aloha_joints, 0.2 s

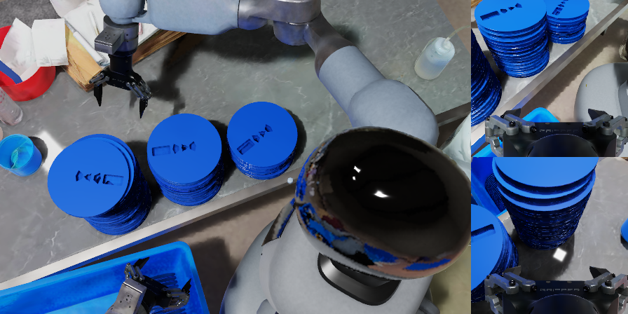R joints 12 58 -42 55 14 -5 -82, 583 -123 172, -11 50 -86, 98 22 0, 103. L joints 34 -9 22 -125 -32 23 44, 282 132 156, 4 -62 -79, -100 -6 0, 103. Camera 84 186 1311, 16 -29 -94, -87 -50 0
[0.590, -0.159, 0.381, -2.177, -0.562, 0.396, 0.761, 1.00, 0.210, 1.014, -0.728, 0.953, 0.251, -0.083, -1.432, 1.00]

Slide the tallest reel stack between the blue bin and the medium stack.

[0.590, -0.159, 0.381, -2.177, -0.562, 0.396, 0.761, 1.00, 0.236, 0.968, -0.754, 1.008, 0.300, -0.121, -1.422, 1.00]
